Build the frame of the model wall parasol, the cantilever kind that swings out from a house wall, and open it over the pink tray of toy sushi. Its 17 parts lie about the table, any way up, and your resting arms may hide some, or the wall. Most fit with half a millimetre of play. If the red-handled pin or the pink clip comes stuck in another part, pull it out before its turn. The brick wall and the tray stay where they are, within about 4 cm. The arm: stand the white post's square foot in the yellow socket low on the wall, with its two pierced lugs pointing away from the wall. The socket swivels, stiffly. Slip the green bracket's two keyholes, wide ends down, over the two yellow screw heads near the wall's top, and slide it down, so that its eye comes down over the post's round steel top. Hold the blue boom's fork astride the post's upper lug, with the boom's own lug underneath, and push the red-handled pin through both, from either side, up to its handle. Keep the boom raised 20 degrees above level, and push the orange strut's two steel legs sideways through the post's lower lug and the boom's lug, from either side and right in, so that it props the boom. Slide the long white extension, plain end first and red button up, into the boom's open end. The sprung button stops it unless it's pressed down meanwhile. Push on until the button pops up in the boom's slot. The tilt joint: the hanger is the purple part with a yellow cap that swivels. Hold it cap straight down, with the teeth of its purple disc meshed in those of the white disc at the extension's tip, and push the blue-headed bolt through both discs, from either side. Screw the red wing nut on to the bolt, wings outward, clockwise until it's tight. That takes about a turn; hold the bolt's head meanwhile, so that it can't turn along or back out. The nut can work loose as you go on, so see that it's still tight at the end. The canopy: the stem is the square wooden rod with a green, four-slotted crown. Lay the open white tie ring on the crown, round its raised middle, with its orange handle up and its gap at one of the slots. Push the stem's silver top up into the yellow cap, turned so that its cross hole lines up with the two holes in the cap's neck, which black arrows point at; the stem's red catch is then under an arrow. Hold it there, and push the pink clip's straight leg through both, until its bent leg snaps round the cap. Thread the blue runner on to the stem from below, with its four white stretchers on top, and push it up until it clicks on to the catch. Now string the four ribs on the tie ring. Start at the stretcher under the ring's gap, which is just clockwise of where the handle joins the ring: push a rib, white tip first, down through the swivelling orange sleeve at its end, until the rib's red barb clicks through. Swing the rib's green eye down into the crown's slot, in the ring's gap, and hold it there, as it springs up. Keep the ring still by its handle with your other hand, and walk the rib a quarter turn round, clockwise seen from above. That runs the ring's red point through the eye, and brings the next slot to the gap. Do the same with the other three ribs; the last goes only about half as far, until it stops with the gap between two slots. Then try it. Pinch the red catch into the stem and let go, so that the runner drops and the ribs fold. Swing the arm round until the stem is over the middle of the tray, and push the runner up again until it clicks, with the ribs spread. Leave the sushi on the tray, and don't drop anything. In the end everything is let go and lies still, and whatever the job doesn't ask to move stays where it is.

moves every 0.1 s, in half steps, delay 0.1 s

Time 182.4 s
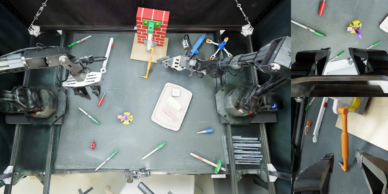C577 R520700344419545538556578526031 L450681292518592464402520502034

R504504502 L474592521517538526500
R504504500 L472590521516538524500
R504502502 L479566512510526519500
R504504502 L477560510506522517500
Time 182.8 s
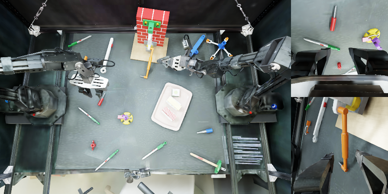C577 R520700344419545538556578526031 L447691296503595470402510520034

R504502500 L477562508506522517500
R504502502 L475562507506524517500
R504504502 L482548502505518513500
R504502502 L484542498503512510500
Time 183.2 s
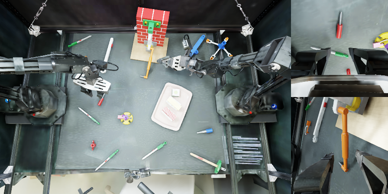C577 R520700344419545538556578526031 L445699298494596474405502532034

R504504502 L485540494501508508500
R504504502 L485540492501508508500
R504504500 L485538492501506506500
R504506500 L485536492499506506500
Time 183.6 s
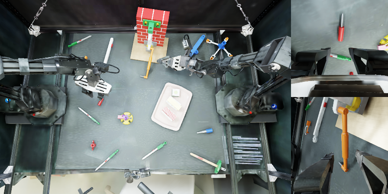C577 R520700344419545538556578526031 L445703297492597475406501534034

R504504502 L487534493499508506500
R504504502 L485534490499506508500
R504504500 L487530493501506508500
R504504502 L487524493501506506500
